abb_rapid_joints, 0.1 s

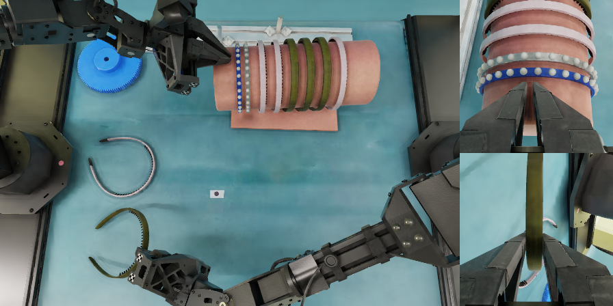R joints 28 47 -23 -68 42 -3, -180 173 84, 30 80 -53, 12 51 85, 12. L joints 28 -5 31 110 -22 -98, 152 25 211, 5 -84 -53, -100 -6 -1, 0. Camera -149 2 690, 26 3 -96, 1 -100 -2
T_ROB_R: MoveAbsJ [27.8,46.7,-22.7,-67.5,42.5,-2.7], vmax, fine, tool0;
T_ROB_R: g_MoveTo 11.5;
T_ROB_L: MoveAbsJ [28.4,-5.3,31.5,110.4,-22.5,-98.0], vmax, fine, tool0;
T_ROB_L: g_MoveTo 0.0;

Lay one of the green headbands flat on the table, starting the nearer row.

T_ROB_R: MoveAbsJ [27.2,51.7,-30.9,-69.3,42.0,-1.0], vmax, fine, tool0;
T_ROB_R: g_MoveTo 0.0;
T_ROB_L: MoveAbsJ [28.6,-4.6,32.1,111.0,-22.9,-98.5], vmax, fine, tool0;
